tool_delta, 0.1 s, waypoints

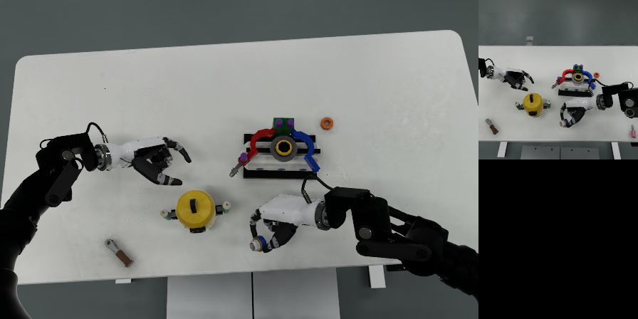R 42 895 100, -60 48 -63, -56 31 77, 29, tips -42 125 188, -45 173 205, -49 122 152, -69 128 142, -89 134 133. L -121 876 253, 93 19 -33, 22 43 88, 57, tips 37 85 198, 40 173 210, 44 111 155, 65 115 148, 87 119 142. Camera 959, 0 95 30, 100 0 0

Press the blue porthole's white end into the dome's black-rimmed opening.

R506502506498510510471i500500500m500500500r500500500l500500500 L504504518501500499506t500501500i500499500
